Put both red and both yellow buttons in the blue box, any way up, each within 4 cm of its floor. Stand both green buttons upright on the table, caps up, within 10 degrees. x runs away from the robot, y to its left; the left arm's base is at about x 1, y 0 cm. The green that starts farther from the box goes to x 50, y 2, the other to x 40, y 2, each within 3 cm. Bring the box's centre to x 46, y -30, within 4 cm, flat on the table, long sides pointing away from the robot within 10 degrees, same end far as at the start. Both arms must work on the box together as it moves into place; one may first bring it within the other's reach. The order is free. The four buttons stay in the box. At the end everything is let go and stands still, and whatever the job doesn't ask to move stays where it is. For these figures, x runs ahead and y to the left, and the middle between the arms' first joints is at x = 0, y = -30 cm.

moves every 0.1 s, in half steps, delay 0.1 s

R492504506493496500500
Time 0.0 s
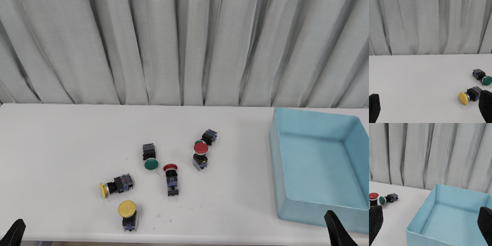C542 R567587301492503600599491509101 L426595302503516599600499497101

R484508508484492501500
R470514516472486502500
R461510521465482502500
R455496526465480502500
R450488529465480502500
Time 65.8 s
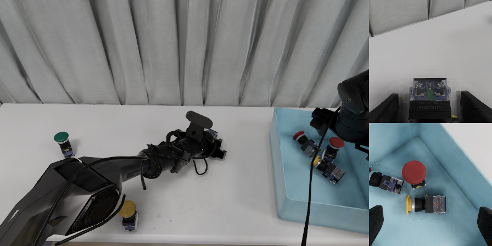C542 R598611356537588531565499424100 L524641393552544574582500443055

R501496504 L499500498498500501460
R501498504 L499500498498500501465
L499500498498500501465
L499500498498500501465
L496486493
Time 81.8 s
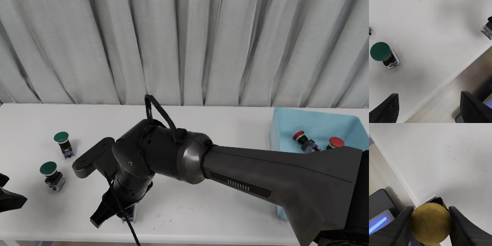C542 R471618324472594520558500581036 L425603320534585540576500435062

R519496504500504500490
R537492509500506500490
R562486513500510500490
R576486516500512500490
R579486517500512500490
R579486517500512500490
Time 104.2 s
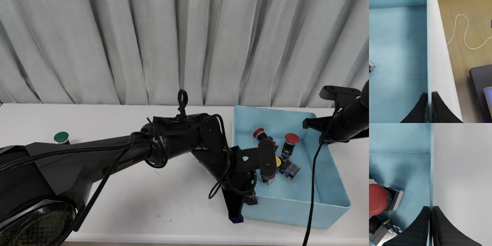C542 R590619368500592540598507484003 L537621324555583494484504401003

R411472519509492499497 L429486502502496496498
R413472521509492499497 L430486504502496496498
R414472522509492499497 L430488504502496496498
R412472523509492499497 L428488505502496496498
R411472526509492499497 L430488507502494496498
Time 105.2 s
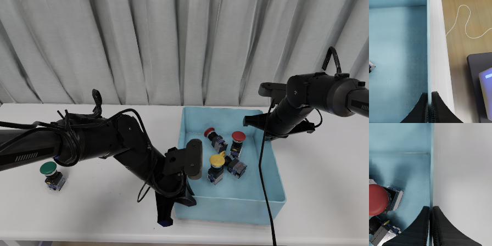C542 R556619371497592540599507491003 L505620324555583498492503400003

R463472520509496499497 L476488507
R463472520509496499497 L476488507
R463472520509496499497 L476488507
R463472520509496499497 L476486507502500496498
R463472520509496499497 L477486506
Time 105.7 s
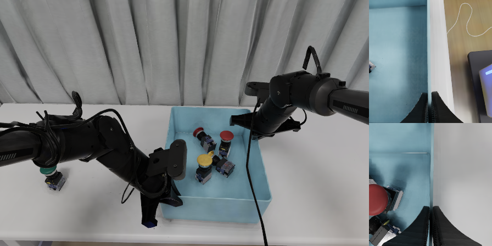C542 R548619372496592540600507493003 L499621324556583500494504400003

R465472519509496499497 L476486504
R464472517509496499497 L476486504501500494498
R464470517509496499497 L476488504
R465470519509496499497 L476486504
R465470519509496499497 L476486504
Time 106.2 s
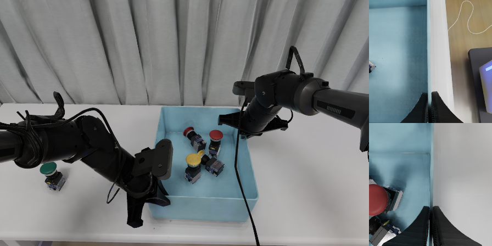C542 R541619373496592540600507494003 L492621324555583501495504400003

R465470519509496499497 L478486503501500494498
R465470519509496499497 L478488503
R465472519509496499497 L478488503
R466476518509496499497 L478490503501500494498
R466478518509496499497 L479494502
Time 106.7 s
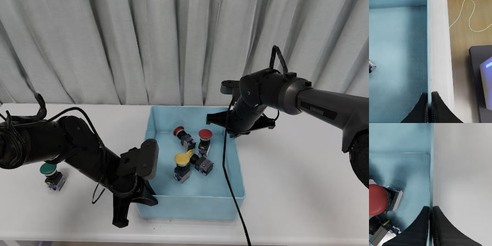C542 R534619374495592540600507496003 L486621325555583502497504400003

R477476516509496499497 L488492501500502493498
R482482517506496498497 L494496502500502493498
R484486516506496498497 L496500501498502494498
R484488516506496498497 L496502501
R487488513507498500497
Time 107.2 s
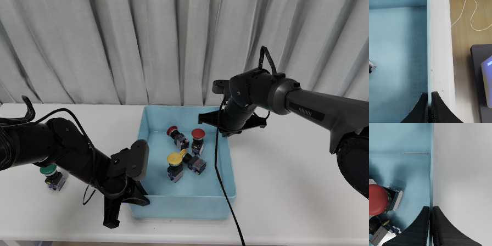C542 R529620375494591540600507497003 L482621325556583503498505400003

R489494512506498498497 L501504497
R491498511506496498497 L502510496498502494498
R489504512506496498497 L502514496
R492506513506496498497 L502514496
R492506510 L504510495495502496498
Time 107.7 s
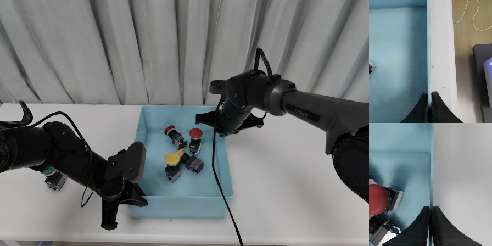C542 R528620376494591542600507498003 L481623326556583505499507400003

R496504508 L507506496495502496498
R498502508 L508504494495502496498
R498502508 L507504493494504495498
R499502506 L507504493492502496498
R499502506 L507504493492504496498
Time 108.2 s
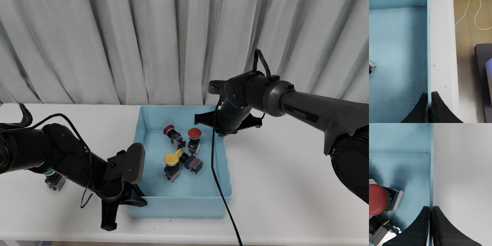C542 R527620376494590542600507499003 L481623326556583506499508400003

R499502506 L507502496495502496498
R499502506 L507502496495502496498
R499502506 L507502496
R501500502500500500540 L503500498497502499540
R502500499500500500540 L499500498500500500540
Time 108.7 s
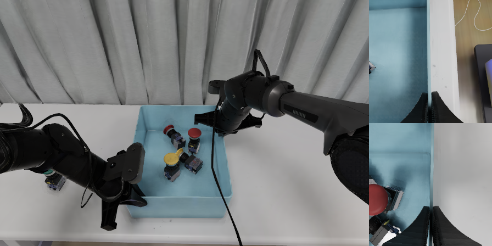C542 R527621376494590542600507499009 L481623327557582506499508400009

R506494501501500502531 L496506493498498501532
R510478508506502501511 L490516482495500506513
R513444505508502502500 L477496480495500506500
R514418500508502502500 L464472479493500507500
R516394492508502502500 L454454478493502507500
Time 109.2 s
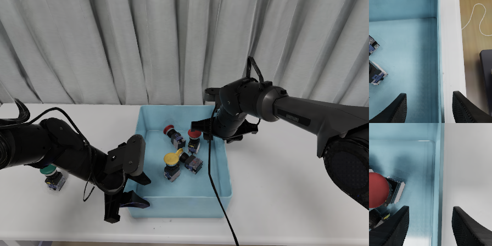C542 R525624374494592539600506500045 L482619329560580510501511401046

R515378487508502502500 L449446474491502508500
R514398495508502502500 L462472475491502508500
R512426504508502502500 L474500476488502508500
R512450507508502502500 L484520480488500508500
R513458508508502502500 L485524481488500508500
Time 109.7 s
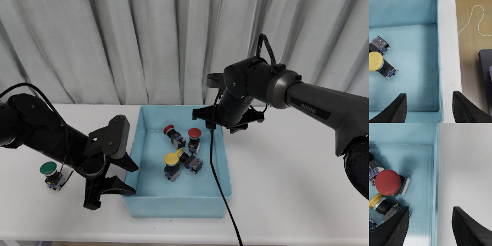C542 R526613371495592539600506500045 L477608328560579510500512401046

R511458509508502502500 L486524483491500508500
R511458509508502502500 L486524483491500508500
R511464509507502503500 L488522486492500506500
R510476508 L491518487493500504500
R509488506 L496512491
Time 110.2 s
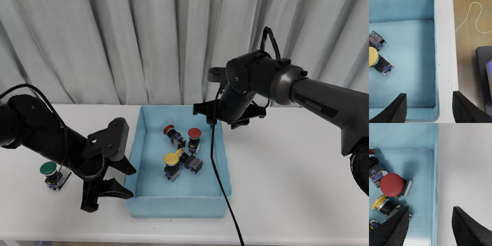C542 R526608372494591541600507499045 L476609327558581508500510401046

R504496502 L498508494
L499504498
hold
hold
hold
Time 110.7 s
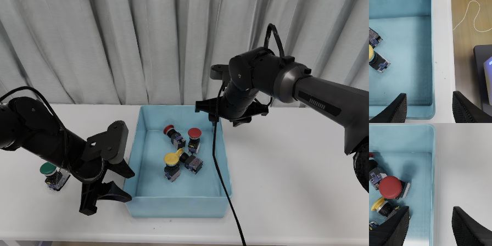C542 R527607372494591542600507499045 L475610326557582507500509400046

hold
hold
hold
hold
hold
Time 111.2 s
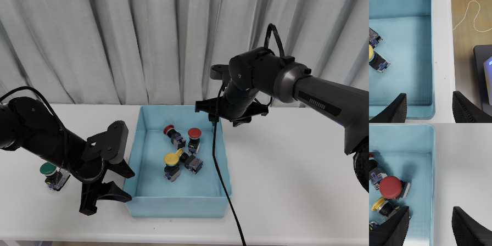C542 R527607372494591542600507499045 L475610326557582507500509400046

hold
hold
hold
hold
hold
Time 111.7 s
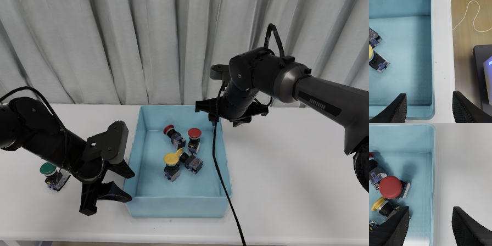C542 R527607372494591542600507499045 L475610326557582507500508400046

done
